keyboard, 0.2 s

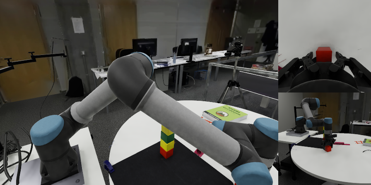R 401 558 347, 1 100 0, -9 0 -100, 85. Camera 588, -1 38 93, 100 3 0

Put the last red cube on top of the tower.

> r2 x40
